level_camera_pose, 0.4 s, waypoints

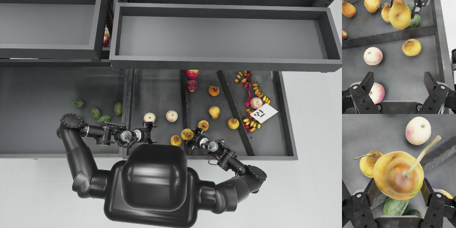R 136 1254 262, -43 80 42, 52 -16 84, 71. L -73 1171 251, 56 80 21, 0 26 -97, 87. Camera 1406, 2 95 31, 100 -2 0
R534814315457580542552484584071 L482793313556580521500526403087

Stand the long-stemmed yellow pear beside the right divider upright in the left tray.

R507808316446580526511476596029 L485798314556580521500526403087
